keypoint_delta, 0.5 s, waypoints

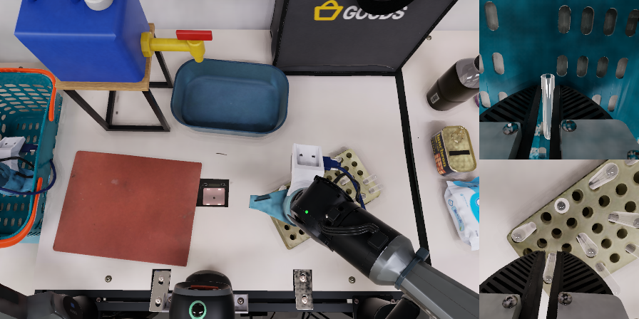R 106 634 91, 2 98 17, 99 0 -10, 9. L -501 832 162, 2 100 2, 100 -2 3, 9. Camera 849, 0 96 28, 100 0 0

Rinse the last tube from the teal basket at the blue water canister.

R500501501509501499491501501 L500485500492499502511499501
